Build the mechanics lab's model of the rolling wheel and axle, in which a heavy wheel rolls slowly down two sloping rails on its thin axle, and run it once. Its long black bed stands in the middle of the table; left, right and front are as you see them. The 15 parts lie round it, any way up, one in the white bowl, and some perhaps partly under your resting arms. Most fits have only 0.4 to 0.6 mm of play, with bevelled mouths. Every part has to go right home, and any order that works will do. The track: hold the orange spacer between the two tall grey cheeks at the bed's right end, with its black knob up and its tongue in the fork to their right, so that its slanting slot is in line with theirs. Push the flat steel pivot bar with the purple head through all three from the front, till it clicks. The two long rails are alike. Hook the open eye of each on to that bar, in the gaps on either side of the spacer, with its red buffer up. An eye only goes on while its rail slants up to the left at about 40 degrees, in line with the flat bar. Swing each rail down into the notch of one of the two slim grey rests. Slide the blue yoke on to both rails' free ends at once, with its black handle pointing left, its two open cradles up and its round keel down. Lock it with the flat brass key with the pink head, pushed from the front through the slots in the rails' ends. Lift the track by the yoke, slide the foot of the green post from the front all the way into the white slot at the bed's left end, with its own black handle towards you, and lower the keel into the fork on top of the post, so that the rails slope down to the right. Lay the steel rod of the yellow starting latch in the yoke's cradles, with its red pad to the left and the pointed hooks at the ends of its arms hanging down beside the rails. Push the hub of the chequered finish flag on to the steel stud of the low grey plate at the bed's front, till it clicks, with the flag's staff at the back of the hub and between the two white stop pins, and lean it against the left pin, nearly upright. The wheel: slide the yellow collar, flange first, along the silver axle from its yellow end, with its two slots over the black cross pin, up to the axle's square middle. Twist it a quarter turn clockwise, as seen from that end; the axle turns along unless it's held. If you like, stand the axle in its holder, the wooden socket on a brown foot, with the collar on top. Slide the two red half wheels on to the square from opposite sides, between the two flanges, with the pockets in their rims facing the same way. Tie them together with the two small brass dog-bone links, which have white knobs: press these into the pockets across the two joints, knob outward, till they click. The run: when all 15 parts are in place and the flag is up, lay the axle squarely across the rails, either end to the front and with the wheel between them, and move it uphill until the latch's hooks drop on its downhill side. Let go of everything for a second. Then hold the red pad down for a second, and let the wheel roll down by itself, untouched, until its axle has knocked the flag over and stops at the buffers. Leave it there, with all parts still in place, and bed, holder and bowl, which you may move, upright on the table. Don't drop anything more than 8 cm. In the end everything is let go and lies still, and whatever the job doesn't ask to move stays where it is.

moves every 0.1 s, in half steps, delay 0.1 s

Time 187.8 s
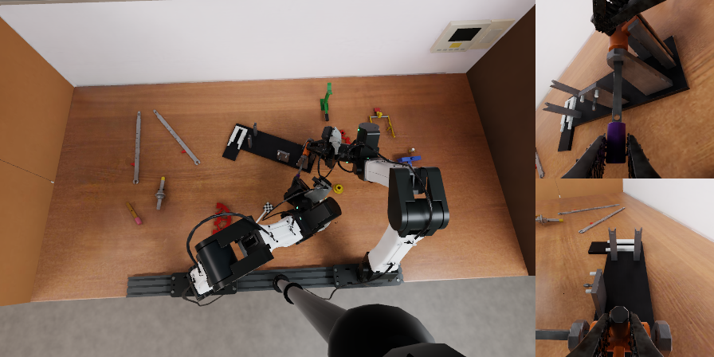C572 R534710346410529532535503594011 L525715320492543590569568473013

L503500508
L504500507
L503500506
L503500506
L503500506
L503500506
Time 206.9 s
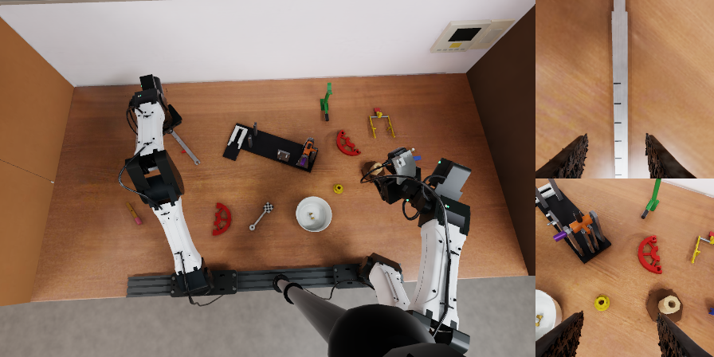C572 R579684315466568565588500547050 L412726371484597521576499565039

L499494501
L499494501
L500494503
L501494501
L500494503
L500496503
L501494501
L500494503
L501496501
L499500504
L497504506
L496518510
L493528513
L493532513
L493538510
L493536510
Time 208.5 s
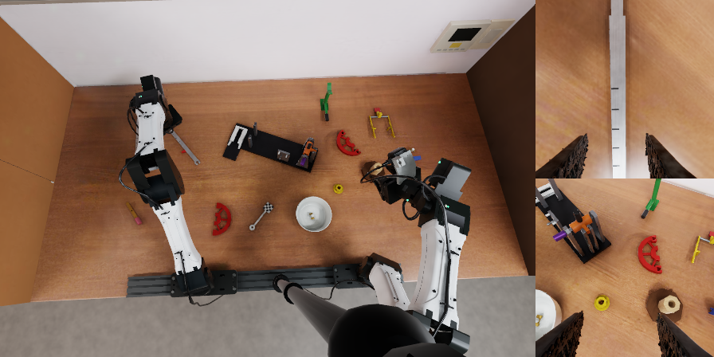C572 R579684315466568565588500547050 L411729372484596521576499565039

L492530512
L492528512
L490526510
L490526510
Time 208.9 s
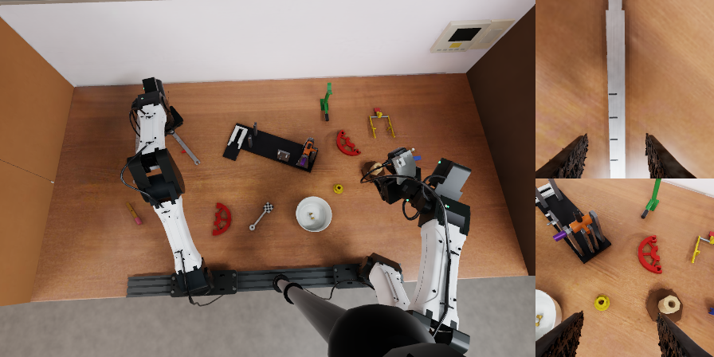C572 R579684315466568565588500547050 L411732372484596521576499565039

L489526509
L490522507
L492518506
L492514506
